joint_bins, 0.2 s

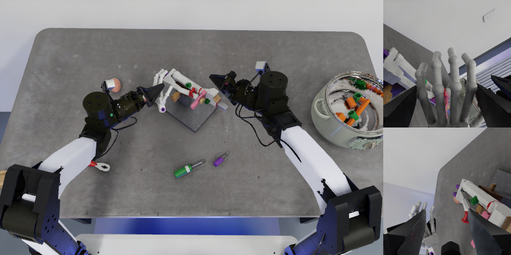R joints 17 95 72 7 -30 57, 462 -75 258, 64 71 -29, 11 -46 -88, 45. L joints -13 99 54 43 37 -53, 454 91 227, 64 -77 -7, -38 -39 84, 62. Camera -1 4 928, 43 -2 -90, 0 -100 2

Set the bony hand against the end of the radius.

136 109 101 155 111 135 131 118 148 146 175 140 71 62
